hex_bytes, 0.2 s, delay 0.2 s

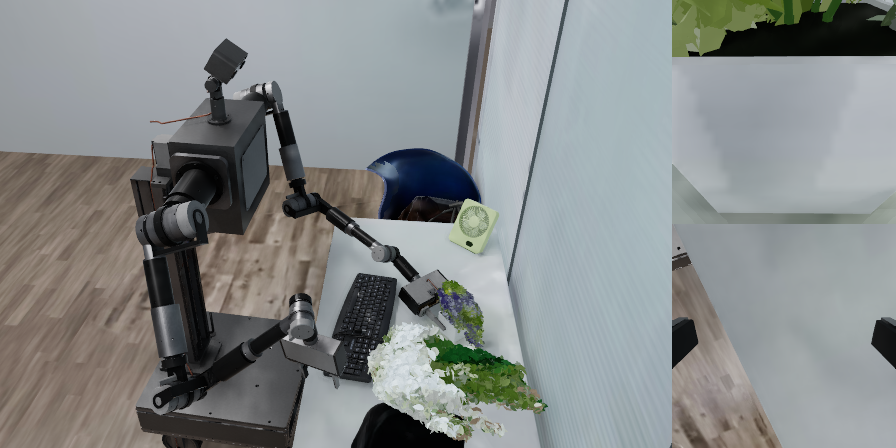R -38 1183 1036, 14 98 13, 89 -7 -46, 82. L 348 1250 1319, 57 26 -78, -80 0 -59, 82. Base. Camera 1285, 0 56 83, 100 0 0

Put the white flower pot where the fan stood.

8008008008008008000018338256FD7EE81B8050008018007FE
